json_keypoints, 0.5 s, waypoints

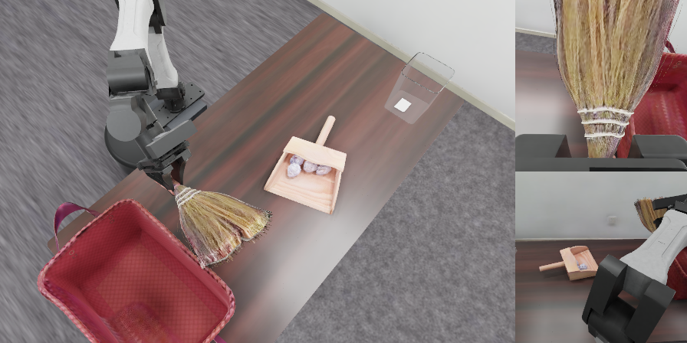R 333 -238 245, 75 -13 -65, -1 -98 18, 15. Camera 676 -361 959, -30 34 -89, 74 67 1
{"arm": {"points": [242.8, -222.7, 323.0, 332.7, -220.7, 241.6, 332.4, -255.5, 248.1]}}

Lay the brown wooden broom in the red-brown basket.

{"arm": {"points": [245.8, -359.0, 313.6, 340.9, -372.1, 240.8, 341.1, -391.1, 247.2]}}
